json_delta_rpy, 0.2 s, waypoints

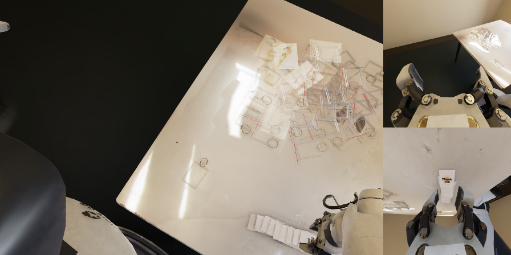R 375 -334 44, -7 16 -98, -96 -29 2, 40. L 354 458 309, 90 -34 -28, -35 -94 2, 126. Camera 115 -188 962, 33 23 -92, 57 -82 0

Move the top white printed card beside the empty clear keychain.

{"right": {"position": {"x": -0.3, "y": 0.2, "z": -1.9}, "rotation": {"roll": -0.1, "pitch": 0.0, "yaw": -0.1}}}
